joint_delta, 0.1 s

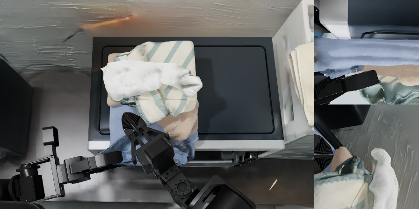R joints 67 -62 -37 -159 -57 14 -11, 332 -156 422, 77 55 -32, 58 -81 -1, 0. L joints 13 19 -29 -127 107 40 16, 242 -144 376, 25 -97 0, 0 0 100, 75. Camera 140 -210 1209, 28 -2 -96, -1 -100 2

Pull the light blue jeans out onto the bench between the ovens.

R490488508504495501484500 L484495477512499482501460
